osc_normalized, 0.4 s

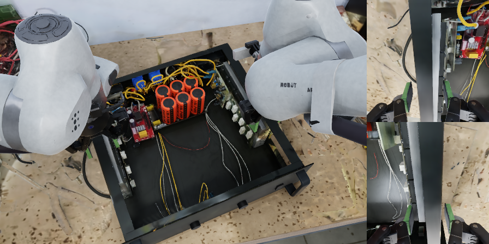R 539 -222 102, -7 -2 -100, 20 -98 1, 53. L 538 142 116, -1 0 -100, 22 -98 0, 53. Camera 204 30 771, 48 -9 -87, -19 -98 0

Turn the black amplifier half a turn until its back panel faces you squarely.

[-0.007, 0.003, -0.002, -0.002, 0.006, 0.002, -0.22, -0.001, -0.001, 0.000, 0.000, 0.000, 0.000, -0.22]
